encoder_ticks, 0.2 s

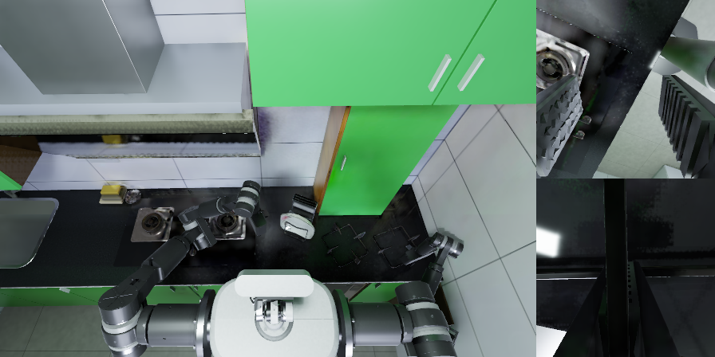R joints -100 62 133 -103 29 111 -52, 338 -674 39, 0 -1 -100, 34 -94 1, 5. L joints -144 -105 153 -109 -60 132 -39, 368 67 402, 0 1 -100, -91 -42 -1, 45. Camera -94 2 1419, 56 1 -83, 0 -100 -2
909,2757,3559,877,2377,3315,1459,5,409,849,3787,811,1364,3549,1606,45

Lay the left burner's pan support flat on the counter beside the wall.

908,2758,3556,883,2377,3309,1459,0,409,849,3787,811,1364,3549,1606,45
